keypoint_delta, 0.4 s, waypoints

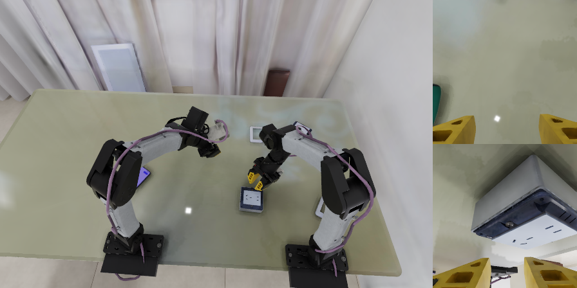R 143 814 343, -43 83 -34, 59 -2 -80, 23. L -5 792 500, 53 79 30, 38 10 -92, 44. Camera 895, 0 84 54, 100 0 0

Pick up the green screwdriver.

R500500500497500504503500496 L460510576481513456496521471
